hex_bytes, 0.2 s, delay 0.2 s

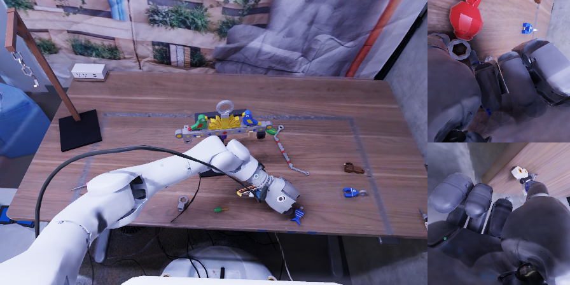R 689 832 265, 3 75 66, -100 3 1, 31, tips -50 -144 240, -47 -185 240, -19 -135 143, 4 -133 146, 21 -137 140. L 228 868 384, 42 71 57, 84 -6 -54, 34, tips -82 144 217, -82 188 217, -35 141 113, -14 141 110, 7 145 107. Camera 881, 0 81 58, 100 0 0

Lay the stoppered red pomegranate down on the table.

800800800800800800ADA80080080080080080080080080080080080080080080080B8087F87EB7FD80FB388118217F98067F37FE800800800800800800800800800
